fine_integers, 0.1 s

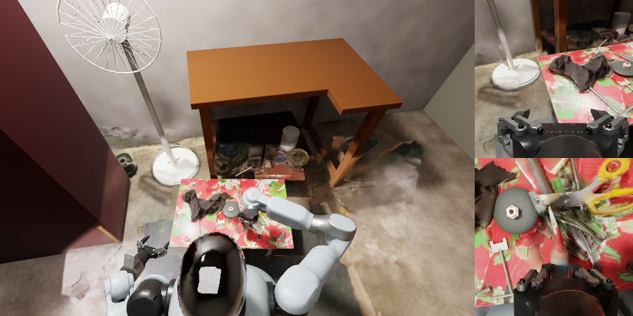R 403 -87 76, 4 9 -100, -16 -98 -9, 31. L 301 329 134, 80 -19 -57, -25 -97 -2, 102. Camera -117 -50 1281, 63 1 -78, 1 -100 0
40254,-8735,7611,-30415,2445,-517,3088,30114,32890,13388,26785,-3566,13976,10180

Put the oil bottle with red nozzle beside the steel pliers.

37501,-8489,7560,-30761,699,-423,0,30114,32890,13388,26785,-3566,13976,10180
